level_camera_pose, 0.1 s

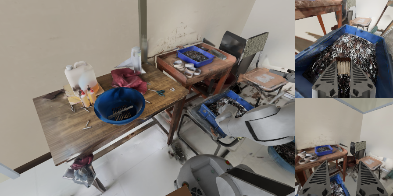R 961 539 881, 2 25 97, 100 -1 -2, 119. L 713 983 883, 35 70 62, 87 1 -50, 53. Camera 792, 0 68 74, 100 0 0
R740635470502525597600499498119 L678746471535570562587501450053

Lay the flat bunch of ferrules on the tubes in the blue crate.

L678746471535570562587501451083
